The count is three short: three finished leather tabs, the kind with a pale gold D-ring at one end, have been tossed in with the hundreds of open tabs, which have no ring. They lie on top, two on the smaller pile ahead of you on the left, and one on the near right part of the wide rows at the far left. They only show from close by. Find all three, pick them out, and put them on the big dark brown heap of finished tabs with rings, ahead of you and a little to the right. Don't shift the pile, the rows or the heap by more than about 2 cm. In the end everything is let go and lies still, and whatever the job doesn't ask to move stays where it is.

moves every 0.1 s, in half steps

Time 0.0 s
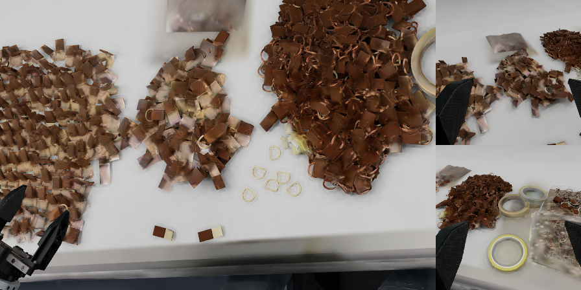C562 R515630254471527592596506528083e495632187 L375630266542526587591497458083e386637201

L478512499494504502493
L458522498488508505493
L434542498467520516474
L422556494449530525477e402414509
L425564492436538536473e399392522
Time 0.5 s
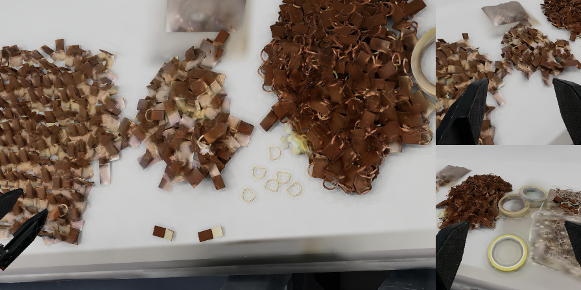C562 R515630254471527592596506528083e495632187 L364637266548550572584497445051e374628204

L435564490432540538483
L445558489436542544483
L443558485437542550490
L447560485441542555493
L447560487443542559500
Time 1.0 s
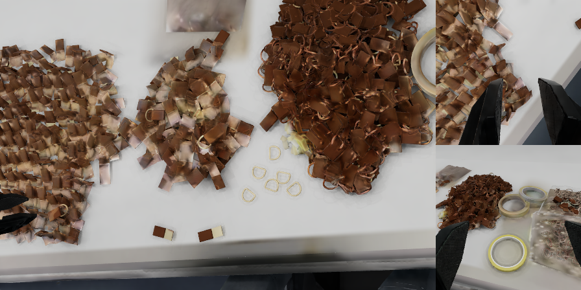C562 R515630254471527592596506528083e495632187 L352649265537591520562492422029e361608216

L449562487453538559500e495454560
L447560485459536556500e501466554
L457554484470524540500
L463546490482516529500
L473526489489506519500
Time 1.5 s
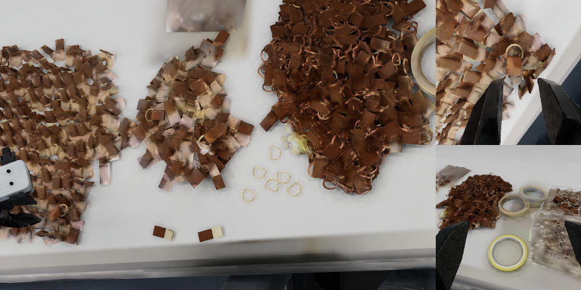C562 R515630254471527592596506528083e495632187 L345661263507599492546490412028e361604226

L482508495497502510500
L488496503
L492494506
L492492506
L492492506
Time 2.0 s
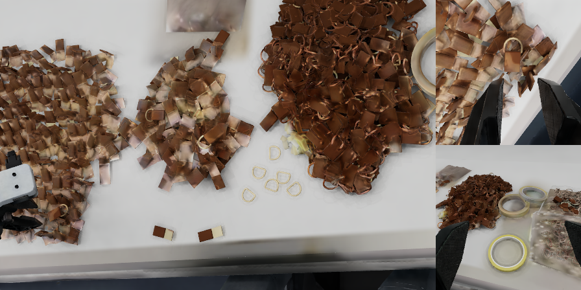C562 R515630254471527592596506528083e495632187 L344662262505599490545489411028e361604226

L494492506
L494494506
L498494504
L498496502
hold
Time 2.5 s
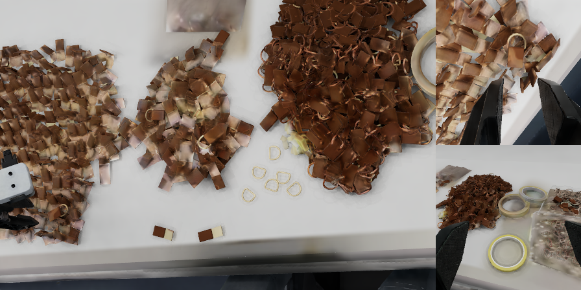C562 R515630254471527592596506528083e495632187 L343661263504600492546491412028e361604227

hold
hold
L502510502
L504520504500502500500
L506538502498504500500
L504550498496506500500
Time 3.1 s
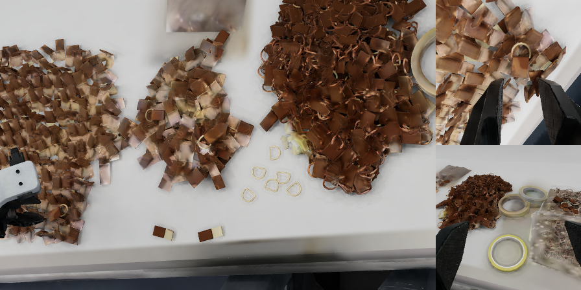C562 R515630254471527592596506528083e495632187 L344665265505600493544492411028e362606227

L500548496
L495540490
L495530488e502504504
L500522492
L502514494
